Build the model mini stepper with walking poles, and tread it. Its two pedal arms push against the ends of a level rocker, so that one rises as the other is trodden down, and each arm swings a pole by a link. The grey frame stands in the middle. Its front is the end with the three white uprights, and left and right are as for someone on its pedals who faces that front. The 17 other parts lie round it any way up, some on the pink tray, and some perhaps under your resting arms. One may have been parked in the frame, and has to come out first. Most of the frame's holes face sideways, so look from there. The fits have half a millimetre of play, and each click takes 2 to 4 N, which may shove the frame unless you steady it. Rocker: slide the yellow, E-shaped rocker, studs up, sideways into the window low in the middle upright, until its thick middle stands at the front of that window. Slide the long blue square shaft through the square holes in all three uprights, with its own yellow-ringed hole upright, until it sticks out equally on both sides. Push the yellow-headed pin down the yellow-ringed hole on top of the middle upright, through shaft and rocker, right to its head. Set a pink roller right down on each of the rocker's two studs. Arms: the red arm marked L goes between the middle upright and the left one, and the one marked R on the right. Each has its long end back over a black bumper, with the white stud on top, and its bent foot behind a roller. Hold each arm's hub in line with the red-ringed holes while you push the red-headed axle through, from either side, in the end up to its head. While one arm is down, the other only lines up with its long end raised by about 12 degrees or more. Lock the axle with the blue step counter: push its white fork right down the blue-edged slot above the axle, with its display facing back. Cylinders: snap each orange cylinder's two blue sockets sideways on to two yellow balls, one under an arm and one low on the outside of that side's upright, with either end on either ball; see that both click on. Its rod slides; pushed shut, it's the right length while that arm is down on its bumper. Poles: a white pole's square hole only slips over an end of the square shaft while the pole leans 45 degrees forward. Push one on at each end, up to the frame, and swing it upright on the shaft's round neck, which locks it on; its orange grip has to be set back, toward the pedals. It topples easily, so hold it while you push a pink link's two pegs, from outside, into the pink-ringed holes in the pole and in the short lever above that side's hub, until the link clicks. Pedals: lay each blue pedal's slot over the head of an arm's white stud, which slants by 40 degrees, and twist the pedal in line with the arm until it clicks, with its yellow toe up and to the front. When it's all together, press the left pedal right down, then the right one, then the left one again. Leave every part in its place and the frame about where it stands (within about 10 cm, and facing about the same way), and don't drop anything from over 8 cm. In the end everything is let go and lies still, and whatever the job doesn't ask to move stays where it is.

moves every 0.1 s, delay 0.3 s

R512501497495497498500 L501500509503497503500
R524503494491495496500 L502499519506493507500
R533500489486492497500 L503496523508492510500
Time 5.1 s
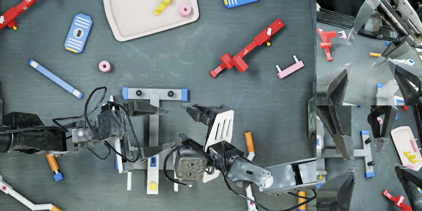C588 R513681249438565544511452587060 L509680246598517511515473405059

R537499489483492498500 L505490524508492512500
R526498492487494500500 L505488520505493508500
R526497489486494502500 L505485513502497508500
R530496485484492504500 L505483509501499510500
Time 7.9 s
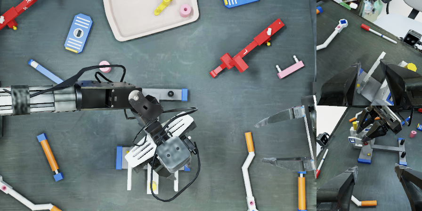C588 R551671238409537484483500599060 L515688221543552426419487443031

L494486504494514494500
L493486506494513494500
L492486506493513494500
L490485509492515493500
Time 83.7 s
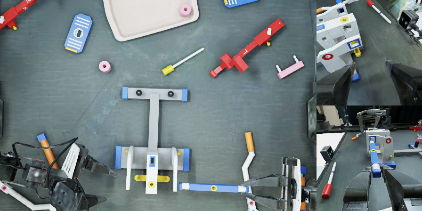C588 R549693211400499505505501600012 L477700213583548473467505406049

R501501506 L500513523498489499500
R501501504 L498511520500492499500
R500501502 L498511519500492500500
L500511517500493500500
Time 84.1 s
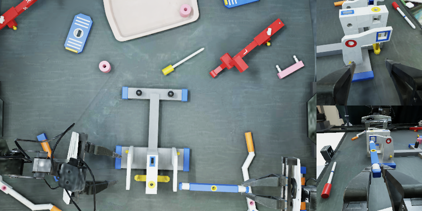C588 R549693211400499505505500600012 L480704222589543488487499401049

L502512515501494500500
L501510511501496500500
L503508507
L506506506
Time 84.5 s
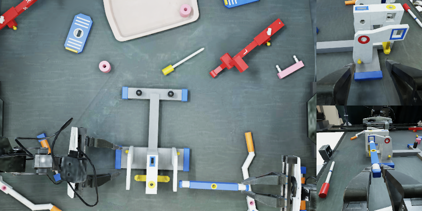C588 R549694212400499505505499600012 L481706226591541494495498400049

L507507505
L508507505
L507507503
L506505503
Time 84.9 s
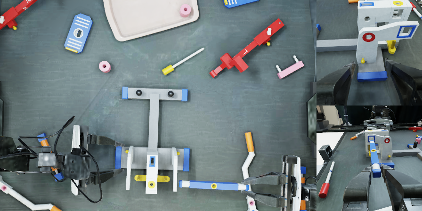C588 R549694212400499505505499600012 L482708228591541496497498400049

L503504504
L501503504
L500503504
L499504504
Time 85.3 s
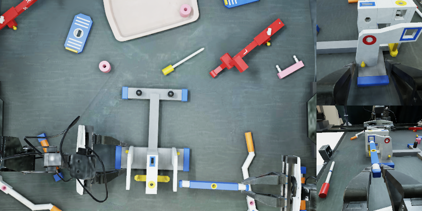C588 R549694212400499505505499600012 L485709228591541496497498400049

L500504504
L500503503
L500501503
L499501502
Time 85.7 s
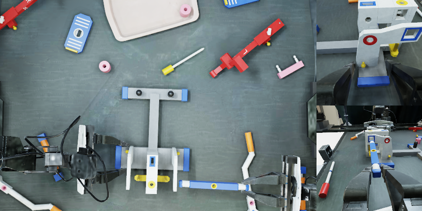C588 R549694212400499505505499600012 L485709228591541497497498400049

hold
hold
hold
L502502500
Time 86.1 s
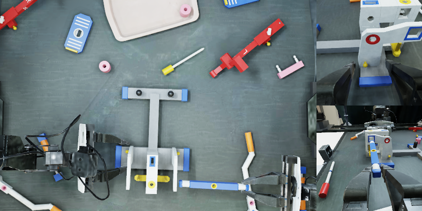C588 R549694212400499505505499600012 L485709229591541497498498400049

L505503499
L508503500
L509502499
L508501499
L506500499
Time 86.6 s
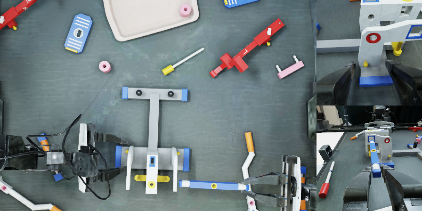C588 R549694212400499505505499600012 L486710229591542497498499400049

L504500499
L502499499
L502499499
L502499499
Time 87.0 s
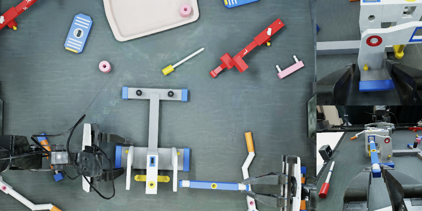C588 R549694212400499505505499600012 L487711229591542497498499400049

hold
L501500500500500500475
L501500500500500500475
L501500500500500500486
L500499499500501500488
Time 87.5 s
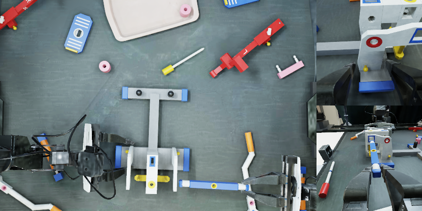C588 R549694212400499505505499600012 L488711229591542497498499400044

L500500499500501500488
L500500499500500500488
L500501499
L500502499
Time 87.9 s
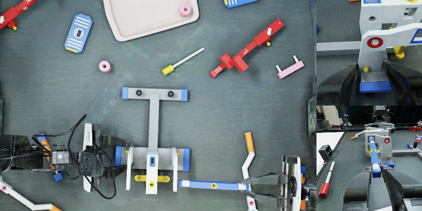C588 R549694212400499505505499600012 L488711229591542497498499400038

L500502499
hold
L500502499
hold
L499502499
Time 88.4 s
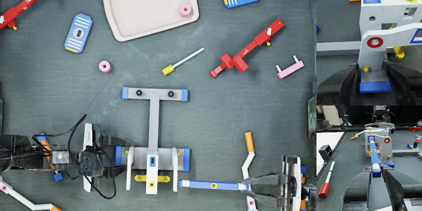C588 R549694212400499505505499600012 L488711229591541497498499400038

L500502499
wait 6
L499502499
hold
R500499500499500501490
R501498501498500501490
R501498501497499502490 L499502499
R501497500497499502490 L499502499
R501497501497498502490 L500502500
R501498500497498502490
hold
hold
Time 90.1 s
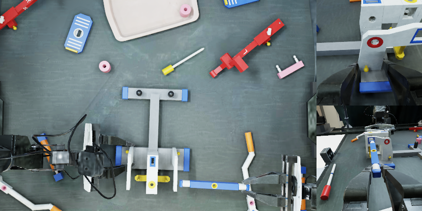C588 R549693212400497505505503600012 L488711229591541497498499400038

L499502499
hold
hold
hold
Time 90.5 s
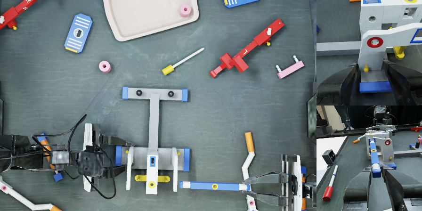C588 R549692212400496504503505600012 L488711229591541497498499400038

hold
L499502499
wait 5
R498500501
R497500500 L499502499
R495499501
R495500500
R495500500 L499502499
R495499499
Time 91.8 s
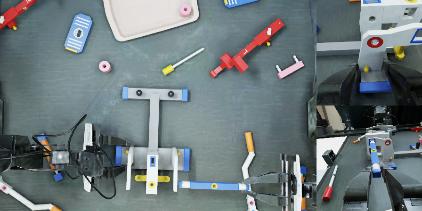C588 R549692212400496503503505600012 L488711229591541497498499400038

R493499498 L499502499
R492499498499500500490
R489499500
R487499500 L499502499
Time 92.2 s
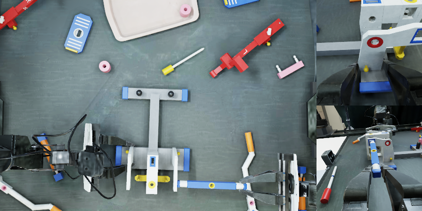C588 R547693213400496503503505600012 L488711229591541497498499400038

R490499500
R490499499
R490498500 L499502499
R490498500
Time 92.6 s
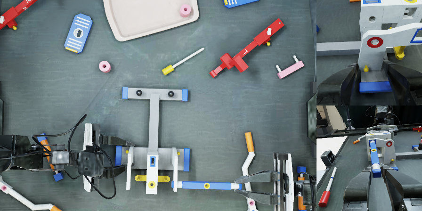C588 R544693213400496502502506600011 L488711229591541497498499400038

R490498500
R489498499 L499502499
R488498500
R491498500
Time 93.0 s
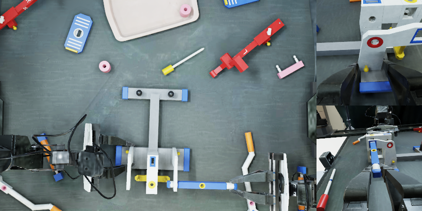C588 R542693213400496502502505600011 L488711229591541497498499400038

R494498500
R497497499 L499502499
R497497499 L500502499
R497497499
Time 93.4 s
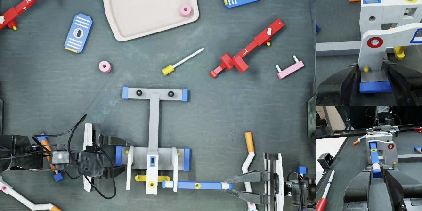C588 R540693213400496502502505600011 L488711229591541497498499400038

R497498500
R498498500
R499498499 L499503499
R499498500
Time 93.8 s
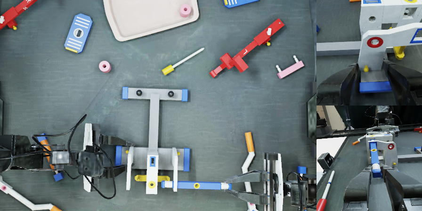C588 R539693213400496502502505600011 L488711229591541497498499400038

hold
hold
hold
hold
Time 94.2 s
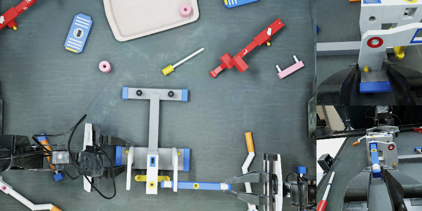C588 R539693212400496503503506600011 L488711229591541497498499400038

hold
L499502499
L499502499
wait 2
R498500500
R496500501499499500490
R495500501 L500502499
R494501501
R494501501
R493501501
R492501501
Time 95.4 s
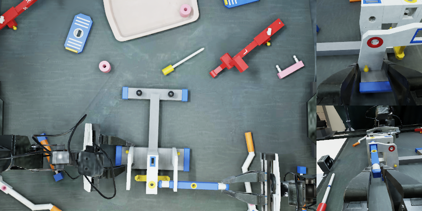C588 R537692213400496502502507600011 L488711229591541497498499400038

R491501502
R488501504
R486500506
R486500504
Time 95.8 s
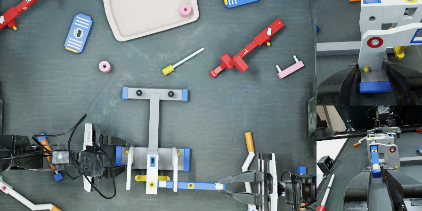C588 R536692212400496501501507600011 L488711229591541497498499400038

R486500504 L499502499
R486500504 L500502500
R486500505
R485500505 L500502500
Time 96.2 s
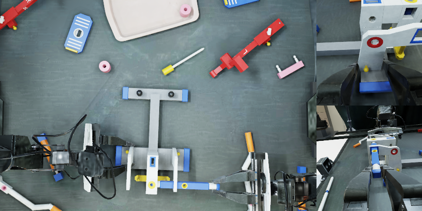C588 R532692213400496501500507600011 L488711229591541497498499400038

R485500504
R486500504 L499502499
R486500504
R485500504 L499502499
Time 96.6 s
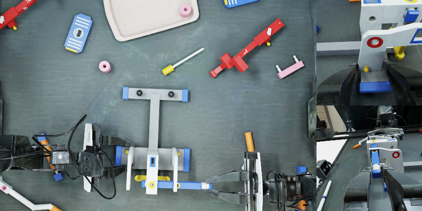C588 R528692213400496501500507600011 L488711229591541497498499400038

R485500504 L500502500
R485500504
R485500505
R485500504
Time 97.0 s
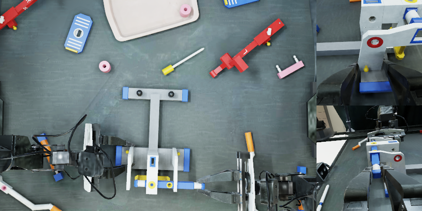C588 R524692213400496501501507600011 L488711229591541497498499400038

R486500504
R489501504 L500502500
R490501504 L499502499
R490501504 L499502499
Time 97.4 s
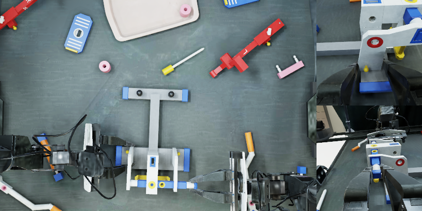C588 R519692213400496501501507600011 L488711229591541497498499400038

R491501504
R492501503
R493501501
R494501501
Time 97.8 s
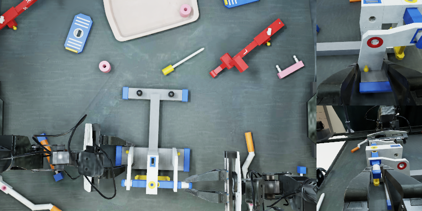C588 R517692213400496501501507600011 L488711229591541497498499400038

R496502501 L499502500
R498501501 L500502499
R497500501
R498501501 L499502499
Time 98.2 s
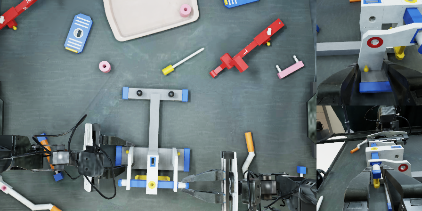C588 R515692213400496501501507600011 L488711229591541497498499400038

R498501501
R498501501
R499501501 L500502500
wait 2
L499502500
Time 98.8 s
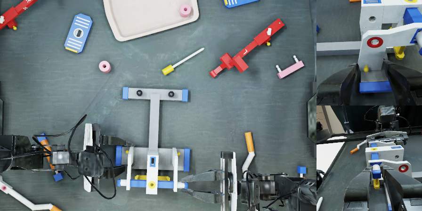C588 R515692213400496502502507600011 L488711229591541497498499400038

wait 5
R500500501500500500514
R500500500500500500509 L499502499
R500500500500500500506
R501501496 L499502500
R501501496
R501501496 L499502499
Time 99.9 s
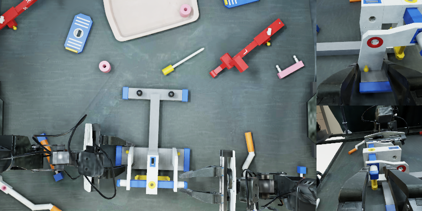C588 R514692214400496503503507600020 L488711229591541497498499400038

R514501496 L499502499
R525501496
R529501497499499499500
R526499498
R514494501496499497500
R505490504494498495500
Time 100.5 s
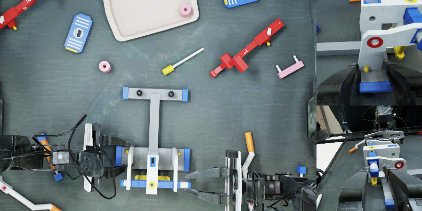C588 R519693214400496503503506600020 L488711229591541497498499400038

R499483508492497491500 L499502500500500501514
R497479513490496488500 L500501500500500501513
R502472516490494487540 L490497499500501501509
R508468517492491486539 L481491501
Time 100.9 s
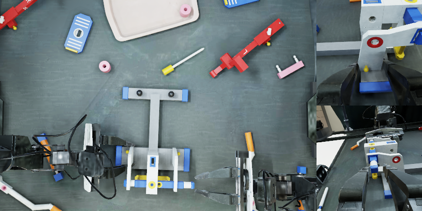C588 R523691214400501502502510599020 L488711229591541497498499400039

R509477511495492490526 L480490501
R516480511499492492507 L482488498
R522480511502490492500 L482488498499501499500
R522481512502491493500 L484489498
